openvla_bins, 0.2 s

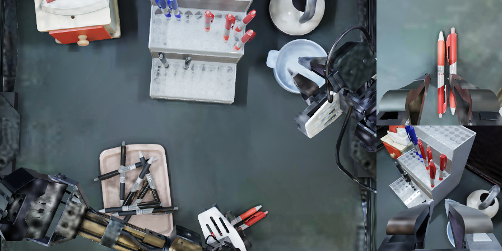R 177 -92 592, -54 -59 60, 75 -66 3, 16. L 101 218 824, 21 -11 97, 51 86 -1, 27. Camera 852, 1 -2 -100

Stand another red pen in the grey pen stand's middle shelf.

128 128 128 128 128 128 65 129 127 132 128 128 128 114
